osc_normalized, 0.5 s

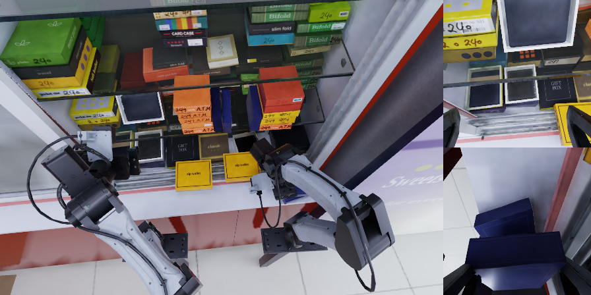R 163 -210 84, 12 -33 -94, 99 9 10, 68. L 194 277 314, 85 1 -53, 0 -100 -2, 97. Camera -147 15 896, 50 -2 -87, -5 -100 -1

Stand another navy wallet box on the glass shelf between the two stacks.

[-0.031, 0.159, 0.259, 0.442, -0.310, 0.218, -0.17, 0.000, 0.000, 0.000, 0.000, 0.000, 0.000, -1.00]
